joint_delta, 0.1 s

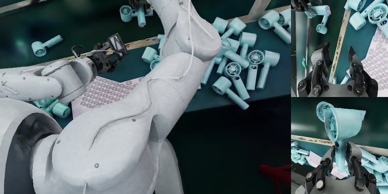R joints -27 -54 39 -55 -15 10 74, 546 -278 130, 15 29 -94, 0 -95 -30, 27. L joints 24 -87 7 -98 69 23 -65, 352 -168 182, 59 -42 -69, -80 -25 -54, 40. Camera 12 -343 800, 24 14 -96, -15 -97 -18

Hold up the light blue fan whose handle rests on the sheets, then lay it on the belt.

R525519434500474462463483 L531486462518447501509501
